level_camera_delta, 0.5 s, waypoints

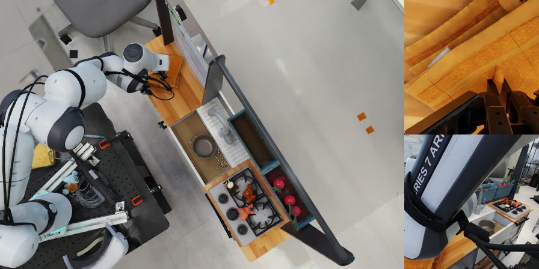R -179 1278 437, 13 98 13, -67 -1 74, 9. Camera 1308, 1 99 11, 100 -1 0

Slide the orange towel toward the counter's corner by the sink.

R529496430500499500491
